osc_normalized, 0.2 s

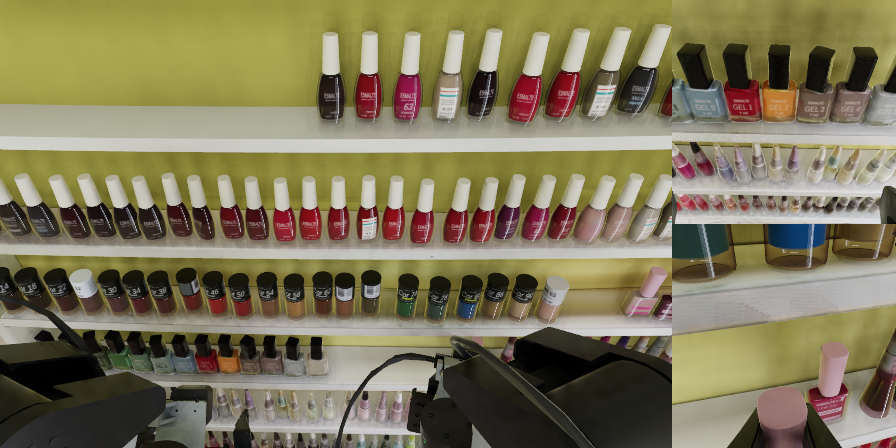R 431 -162 -55, 96 -21 -20, -21 -98 1, 17. L 362 168 -71, 93 2 -37, 2 -100 1, 97. Camera 66 -16 503, 77 3 -63, 2 -100 -1

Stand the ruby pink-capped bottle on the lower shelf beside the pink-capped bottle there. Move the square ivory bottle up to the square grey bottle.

[0.001, -0.001, -0.003, 0.000, 0.000, 0.000, 0.79, 0.001, -0.001, 0.003, 0.000, 0.000, 0.000, -0.99]
